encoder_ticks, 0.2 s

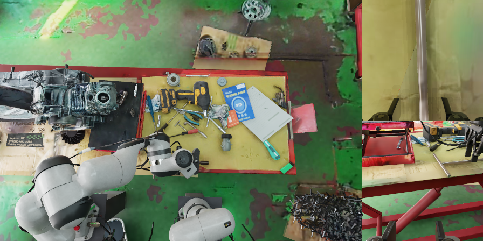R joints 19 -78 107 -122 22 97 110, -85 71 107, 89 -20 -41, -22 -98 0, 47. L joints -39 29 -24 -120 22 139 14, 260 -190 23, -1 9 -100, -100 5 1, 48. Camera 238 -216 1332, 18 1 -98, 3 -100 0
2262,1162,3262,661,2299,3153,3294,47,1610,2378,1772,681,2303,3633,2210,48

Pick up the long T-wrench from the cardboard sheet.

2262,1162,3262,661,2299,3153,3293,47,1600,2388,1782,684,2310,3645,2186,47
